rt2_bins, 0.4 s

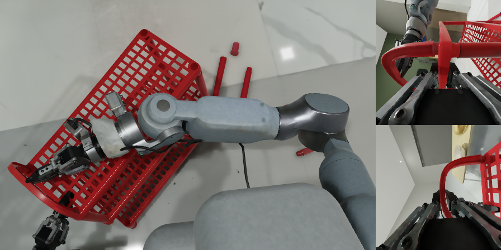R 214 383 547, -35 93 -7, -6 -9 -99, 15. L 186 338 438, 88 -48 5, -3 -16 -99, 18. Camera 69 80 1432, 25 -3 -97, -11 -99 0

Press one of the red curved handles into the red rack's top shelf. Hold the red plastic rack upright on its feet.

0 127 126 119 126 126 128 255 128 128 128 128 128 128 255
